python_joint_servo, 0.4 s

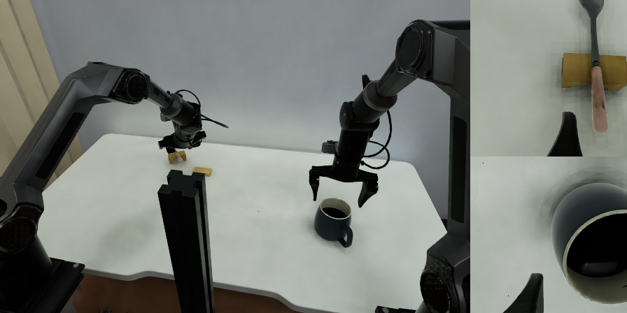R joints 11 123 -66 1 39 12, 345 -228 121, -3 -1 -100, -5 -100 1, 100. L joints -17 145 -98 62 39 -103, 537 242 91, 51 38 -77, 59 -81 -1, 55. Camera -228 -75 622, 81 14 -57, 17 -98 0
right.servo_j([0.189, 2.154, -1.154, 0.016, 0.687, 0.208])
right.gripper.move(0.100)
left.servo_j([-0.300, 2.537, -1.711, 1.081, 0.678, -1.791])
left.gripper.move(0.055)

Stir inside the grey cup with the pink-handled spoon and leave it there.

right.servo_j([0.189, 2.322, -1.158, 0.022, 0.521, 0.201])
left.servo_j([-0.262, 2.710, -1.890, 1.077, 0.655, -1.741])
left.gripper.move(0.035)
